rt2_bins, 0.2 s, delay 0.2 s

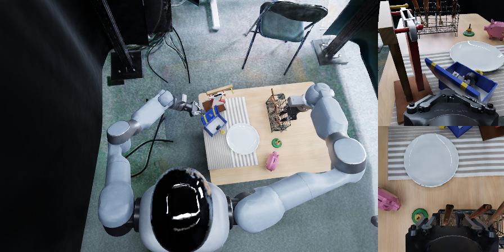R 456 -536 210, 1 15 -99, 100 3 1, 28. L 537 -143 89, -7 -82 -57, -100 9 0, 0. Camera 33 -9 1393, 31 -2 -95, -2 -100 1

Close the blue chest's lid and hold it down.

0 128 129 126 101 130 129 182 128 128 128 128 128 128 255
